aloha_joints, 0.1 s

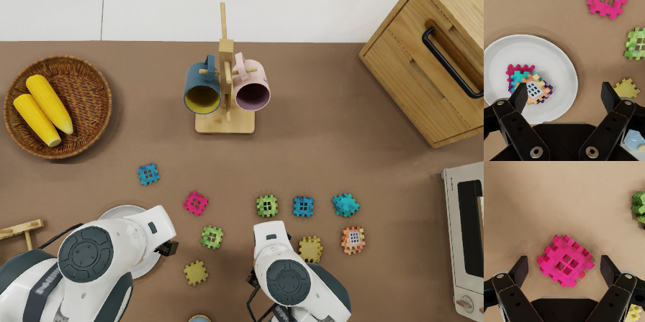R joints -1 9 40 -138 -9 146 -6, 377 -61 16, 0 3 -100, 81 -58 -1, 87. L joints -13 -8 -12 -139 -2 131 -3, 434 213 116, -1 2 -100, -32 -95 -2, 87. Camera 487 4 911, 15 -1 -99, -2 -100 1
[-0.224, -0.144, -0.212, -2.423, -0.037, 2.283, -0.056, 0.99, -0.019, 0.160, 0.690, -2.414, -0.160, 2.547, -0.113, 1.00]

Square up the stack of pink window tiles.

[-0.224, -0.144, -0.212, -2.423, -0.037, 2.283, -0.056, 0.99, 0.042, 0.127, 0.632, -2.420, -0.118, 2.525, 0.482, 1.00]
